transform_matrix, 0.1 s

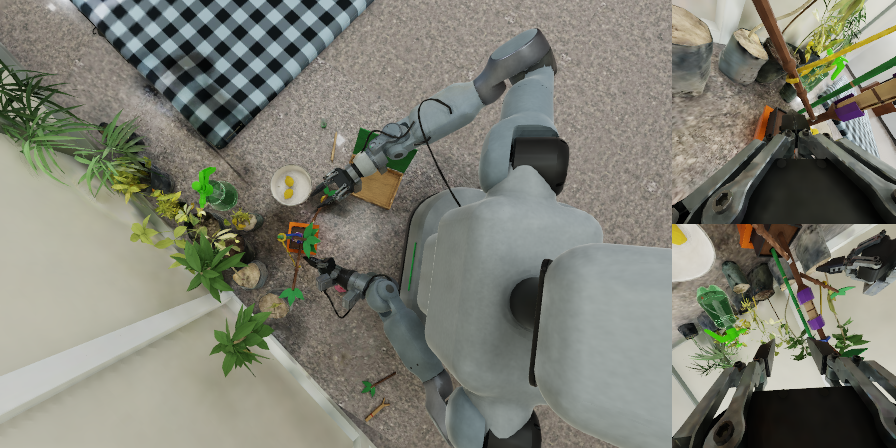R 373 -163 288, 71 68 -18, -59 72 37, 46. L 392 26 181, 87 -23 -44, 12 -76 64, 0. Camera 286 -44 1251, 2 -6 -100, -99 -15 -1
right matrix: -0.379 -0.594 0.710 0.373 0.155 0.716 0.681 -0.163 -0.912 0.368 -0.179 0.288; gripper: 0.046
left matrix: 0.481 0.120 0.868 0.392 0.608 -0.759 -0.232 0.026 0.632 0.639 -0.438 0.181; gripper: 0.000

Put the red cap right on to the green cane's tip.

right matrix: -0.441 -0.459 0.771 0.355 0.194 0.790 0.581 -0.175 -0.876 0.406 -0.259 0.275; gripper: 0.047
left matrix: 0.480 0.120 0.869 0.391 0.607 -0.760 -0.231 0.026 0.633 0.639 -0.438 0.180
